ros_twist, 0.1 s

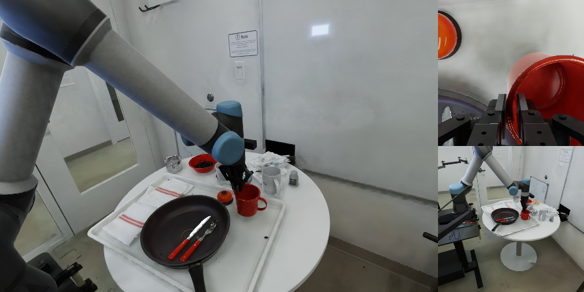R 583 -163 150, -1 0 -100, -2 -100 0, 9. Camera 67 -510 611, 71 56 -43, 56 -82 -12

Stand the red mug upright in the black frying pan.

twist: {linear: {x: 0.001, y: -0.001, z: 0.004}, angular: {x: 0.00, y: 0.00, z: 0.00}}
gripper: {position: 0.000}
